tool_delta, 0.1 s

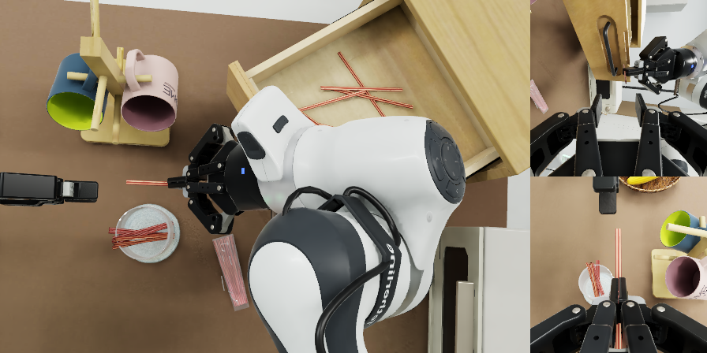R -48 669 55, -69 73 -1, 1 2 100, 3. L -157 665 43, 97 23 -1, 23 -97 0, 44. Camera 1010, 9 99 10, 100 -9 0

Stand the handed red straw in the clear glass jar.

R503499510499504496497 L507497522500502500501
